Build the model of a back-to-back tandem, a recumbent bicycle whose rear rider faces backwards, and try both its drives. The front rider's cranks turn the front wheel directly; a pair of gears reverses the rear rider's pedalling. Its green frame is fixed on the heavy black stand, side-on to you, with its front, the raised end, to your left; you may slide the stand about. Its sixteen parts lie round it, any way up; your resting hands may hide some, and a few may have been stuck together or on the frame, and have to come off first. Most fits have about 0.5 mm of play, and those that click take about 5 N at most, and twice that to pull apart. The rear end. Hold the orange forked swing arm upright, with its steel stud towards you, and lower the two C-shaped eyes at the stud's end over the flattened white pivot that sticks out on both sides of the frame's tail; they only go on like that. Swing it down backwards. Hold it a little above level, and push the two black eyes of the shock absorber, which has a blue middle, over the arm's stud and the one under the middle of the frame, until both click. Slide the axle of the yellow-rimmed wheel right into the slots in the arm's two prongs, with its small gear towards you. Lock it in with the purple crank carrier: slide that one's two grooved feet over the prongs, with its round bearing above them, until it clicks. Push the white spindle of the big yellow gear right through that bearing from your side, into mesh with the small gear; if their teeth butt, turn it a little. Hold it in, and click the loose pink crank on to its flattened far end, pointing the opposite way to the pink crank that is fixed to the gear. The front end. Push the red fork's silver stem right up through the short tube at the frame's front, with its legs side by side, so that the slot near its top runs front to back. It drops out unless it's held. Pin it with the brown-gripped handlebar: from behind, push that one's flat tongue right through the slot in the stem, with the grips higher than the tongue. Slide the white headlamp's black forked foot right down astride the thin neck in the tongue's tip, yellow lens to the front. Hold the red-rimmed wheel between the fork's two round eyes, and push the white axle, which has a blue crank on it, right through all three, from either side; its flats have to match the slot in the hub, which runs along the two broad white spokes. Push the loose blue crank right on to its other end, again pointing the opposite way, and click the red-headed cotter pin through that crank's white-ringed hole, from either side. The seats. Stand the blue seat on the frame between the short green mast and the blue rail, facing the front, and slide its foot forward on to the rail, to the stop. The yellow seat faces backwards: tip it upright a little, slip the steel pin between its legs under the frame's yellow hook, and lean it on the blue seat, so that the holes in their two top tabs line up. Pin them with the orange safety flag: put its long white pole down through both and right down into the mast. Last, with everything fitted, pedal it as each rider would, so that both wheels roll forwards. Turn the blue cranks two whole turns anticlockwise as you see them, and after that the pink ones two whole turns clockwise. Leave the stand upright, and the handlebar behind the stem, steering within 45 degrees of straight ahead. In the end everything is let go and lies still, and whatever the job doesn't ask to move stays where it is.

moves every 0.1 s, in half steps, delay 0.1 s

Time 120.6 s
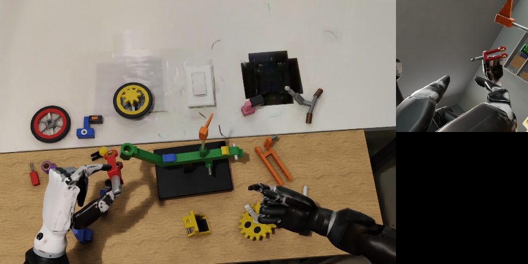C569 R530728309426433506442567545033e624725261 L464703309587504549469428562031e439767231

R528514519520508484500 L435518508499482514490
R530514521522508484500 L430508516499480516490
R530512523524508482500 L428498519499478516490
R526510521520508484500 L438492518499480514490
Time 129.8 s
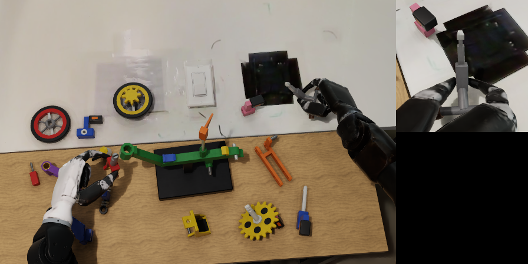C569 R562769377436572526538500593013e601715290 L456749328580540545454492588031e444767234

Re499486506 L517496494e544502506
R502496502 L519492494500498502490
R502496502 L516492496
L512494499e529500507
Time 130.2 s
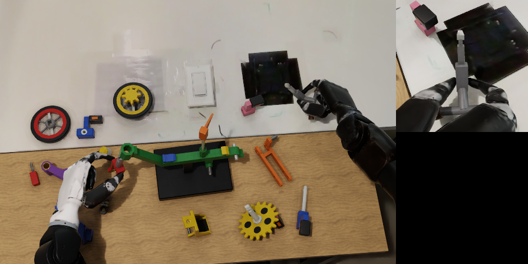C569 R562770377436573526538500593013e601714291 L459748327578542547452492588031e451768235

L506498499e524500506
L504496500
hold
hold
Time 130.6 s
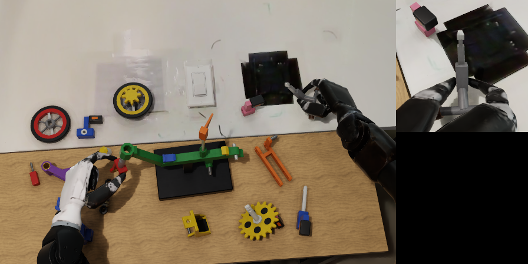C569 R562769377436573526538500593013e601713291 L460748327578541546452492588031e454768236

hold
hold
L506494501502498502490
L510490503502496502490
L508490503e529496511
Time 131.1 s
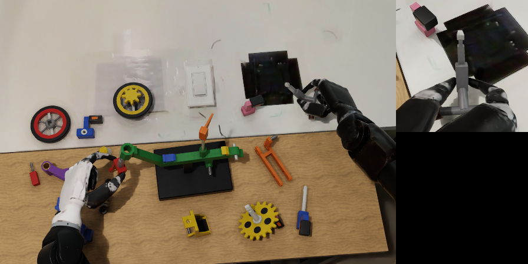C569 R562769377436572526538500593013e601713291 L460748327577542548451491587032e455768236

L506494501e523496508
L504496500
hold
hold
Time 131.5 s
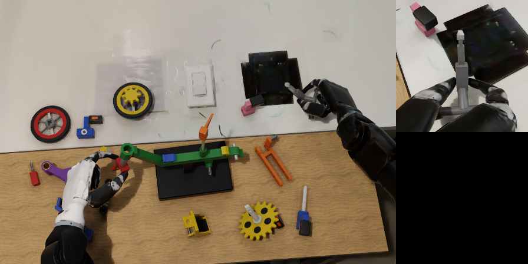C569 R562769377436572526538500593013e601713291 L461747327577542548451491587032e458767237

hold
hold
L498498500
L498496500
Le517496510
Le517496510
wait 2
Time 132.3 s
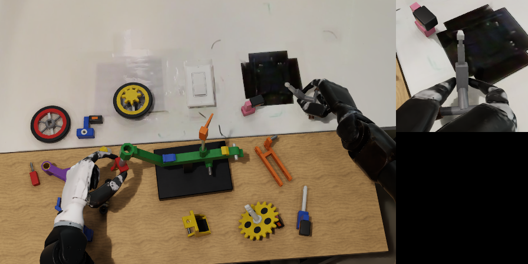C569 R562769377436572526538500593013e601713291 L461746327577542548451491587032e460767238

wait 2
L502498502
L504494502498502500490
L504490500
L502488502e524492518
L502486500e531492517
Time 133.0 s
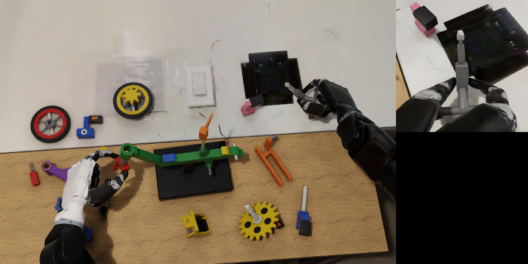C569 R562769377436572526538500593013e601713291 L461745327577543547452492587032e460766240

L506484503
L504488500
L502494500
hold
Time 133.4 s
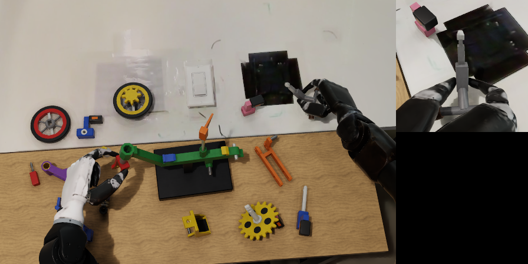C569 R562769377436572526538500593013e601713291 L461744327577543547452491587032e463765242

hold
L504484500
L508470501
L512460503
L510458503
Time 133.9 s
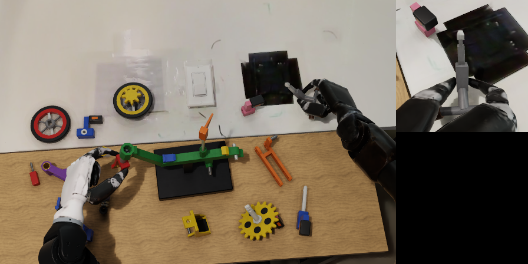C569 R562769377436572526538500593013e601713291 L462742327577544547451493587032e464764244

L512456503e521484530
L514446503508500501490e525480534
L516442505512500497490
L514440505514500497490
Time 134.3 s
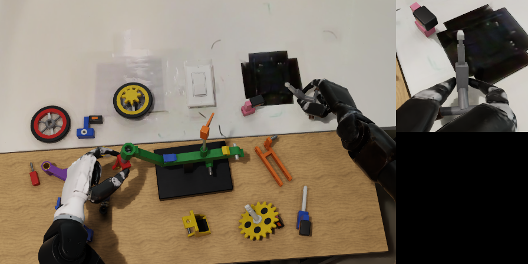C569 R562769377436572526538500593013e601713291 L463740327577546544451497587032e466762248

L506450505512500499490
L504454504514500499490
L502456504514498499490e509492513
L502458504514498499490
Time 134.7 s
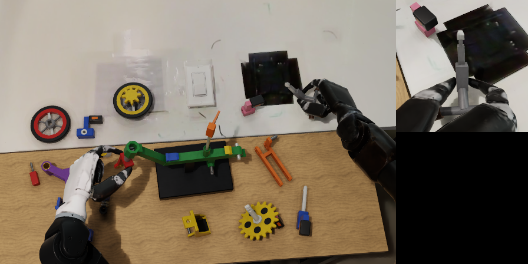C569 R562769377436572526538500593013e601713291 L464739327577546543452498588032e467762249

L504458504514500499490
L502460504514500499490
L500466502512498499490
L496476502508496501490
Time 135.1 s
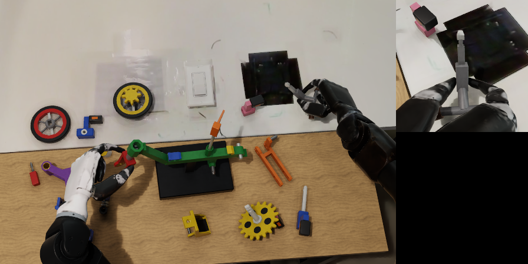C569 R562769377436572526538500593013e601713291 L466736327578544544453496588032e468761250

L496486504506498501490
L494490503
L492494501
L492496501
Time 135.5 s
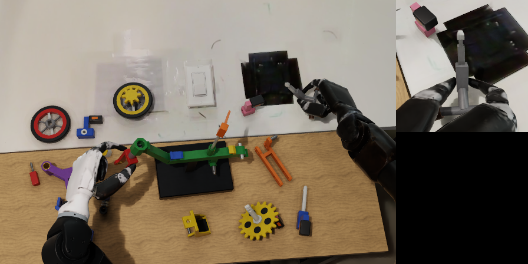C569 R562769377436572526538500593013e601713291 L467734327579543544453494588032e468761251

L492498501
L494498501
L494498501
L496500500
